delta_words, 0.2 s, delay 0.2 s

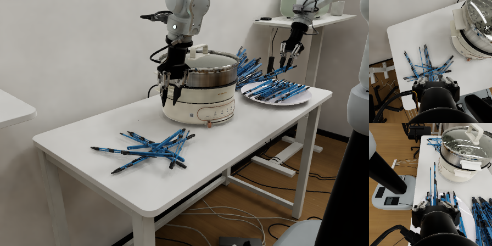R 397 333 1294, -36 85 -39, -74 0 67, 20. L -43 327 888, -16 98 12, 84 7 54, 33. Camera 483, 0 40 92, 100 0 0

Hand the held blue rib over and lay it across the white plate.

R right 37 down 37 away 44 tipnear 2 tipright 2 close 20 L left 44 down 43 near 29 tipaway 1 ccw 16 tipright 2 open 1
